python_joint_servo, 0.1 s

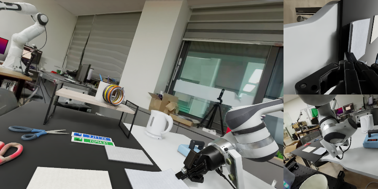R joints -98 62 53 -144 -12 146 -29, 371 -7 37, 8 81 -58, 6 58 81, 3. Camera 50 397 264, 88 -47 0, -44 -84 30
arm.servo_j([-1.717, 1.079, 0.927, -2.520, -0.208, 2.554, -0.499])
arm.gripper.move(0.003)

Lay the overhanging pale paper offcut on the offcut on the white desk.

arm.servo_j([-1.713, 1.089, 0.924, -2.512, -0.207, 2.552, -0.502])
arm.gripper.move(0.000)
